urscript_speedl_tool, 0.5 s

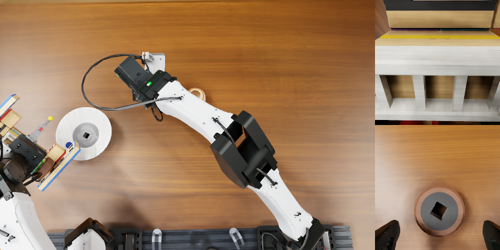R -93 858 397, -1 86 50, 100 1 0, 75. L -377 708 152, -31 87 40, 65 -11 75, 63. Camera 903, 0 95 31, 100 0 0

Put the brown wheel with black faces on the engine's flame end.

speedl(in_tool([-0.002, 0.002, 0.031, -0.01, -0.01, 0.01]), a=5) # right
rq_move(59) # right
speedl(in_tool([0.000, 0.000, 0.000, 0.00, 0.00, 0.00]), a=5) # left
rq_move(115) # left
